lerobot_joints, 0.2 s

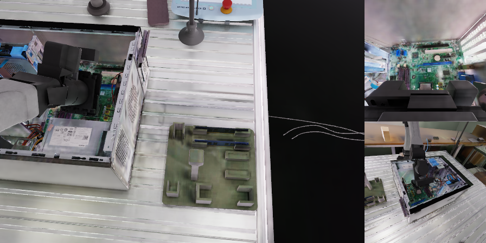R joints 25 106 69 -20 -5 -4, 373 189 38, 44 31 -84, 52 -86 -4, 36. Camera 255 -239 676, 34 30 -89, 64 -77 -2
{"j1.pos": 25.1, "j2.pos": 105.9, "j3.pos": 68.6, "j4.pos": -20.2, "j5.pos": -5.2, "j6.pos": -3.8, "grip.pos": 48}

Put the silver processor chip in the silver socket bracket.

{"j1.pos": 25.1, "j2.pos": 106.1, "j3.pos": 68.5, "j4.pos": -19.9, "j5.pos": -4.0, "j6.pos": -4.1, "grip.pos": 46}
